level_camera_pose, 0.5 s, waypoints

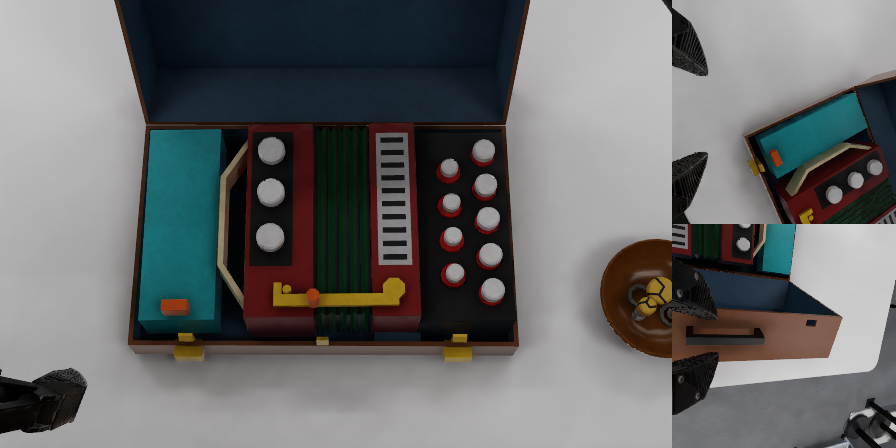R 4 581 484, -51 83 22, -2 -26 97, 32. L -239 729 174, 16 91 37, 92 0 -40, 71. Camera 861, -1 93 36, 100 1 0
R501645371449583522498474597032 L440682294516591537592500460071

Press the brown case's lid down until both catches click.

R502645371450584522499474596032
